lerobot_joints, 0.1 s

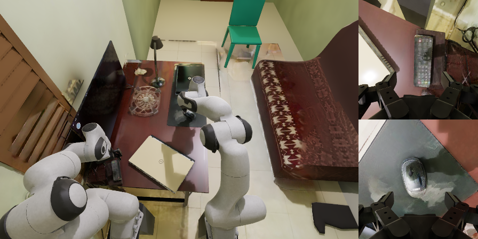R joints 10 41 6 -88 2 137 105, 715 -74 113, 11 12 -99, -67 74 1, 85. L joints -6 -27 35 -167 20 133 121, 268 387 136, -13 -7 -99, -39 92 -1, 74. Camera -135 -46 1211, 56 3 -83, 5 -100 -1
{"right_j1.pos": 9.6, "right_j2.pos": 40.9, "right_j3.pos": 5.6, "right_j4.pos": -88.1, "right_j5.pos": 2.1, "right_j6.pos": 136.7, "right_j7.pos": 105.4, "right_grip.pos": 100, "left_j1.pos": -6.4, "left_j2.pos": -26.9, "left_j3.pos": 34.9, "left_j4.pos": -166.8, "left_j5.pos": 20.2, "left_j6.pos": 133.4, "left_j7.pos": 121.0, "left_grip.pos": 88}

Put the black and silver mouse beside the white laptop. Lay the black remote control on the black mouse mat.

{"right_j1.pos": 10.7, "right_j2.pos": 43.2, "right_j3.pos": 4.5, "right_j4.pos": -85.1, "right_j5.pos": 1.1, "right_j6.pos": 135.3, "right_j7.pos": 107.1, "right_grip.pos": 100, "left_j1.pos": -6.7, "left_j2.pos": -24.7, "left_j3.pos": 35.7, "left_j4.pos": -167.3, "left_j5.pos": 21.2, "left_j6.pos": 135.7, "left_j7.pos": 122.7, "left_grip.pos": 88}
